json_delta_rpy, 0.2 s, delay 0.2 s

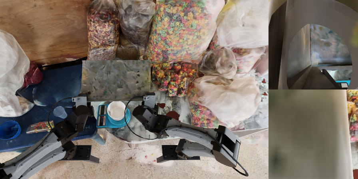R 257 -111 158, 89 1 -45, 2 -100 1, 20. L 250 220 155, 89 0 -45, 1 -100 3, 20. Camera -96 -22 943, 47 -2 -88, 0 -100 2

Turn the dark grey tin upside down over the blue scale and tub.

{"right": {"position": {"x": -5.3, "y": -0.3, "z": -2.0}, "rotation": {"roll": 0.1, "pitch": -2.0, "yaw": 0.0}, "grip": 0.00}, "left": {"position": {"x": -6.1, "y": -0.6, "z": -2.5}, "rotation": {"roll": 0.0, "pitch": -2.0, "yaw": 0.0}, "grip": 0.00}}
